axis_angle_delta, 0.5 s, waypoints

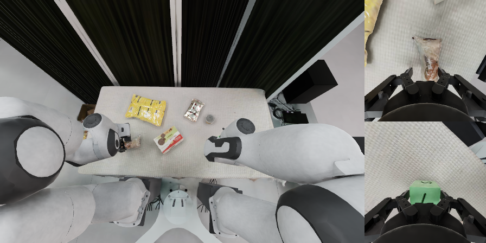R 296 -210 45, 2 2 -100, -65 76 0, 85. L 258 351 29, -2 -1 -100, -95 -30 2, 72. Camera 96 4 849, 37 2 -93, 9 -100 1

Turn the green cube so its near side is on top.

right position: 0.3 0.3 -0.5; rotation: 0.07 -0.22 -0.97 1.2
left position: 1.0 0.3 -0.8; rotation: 0.00 -0.18 -0.98 0.7; gripper: 7.2
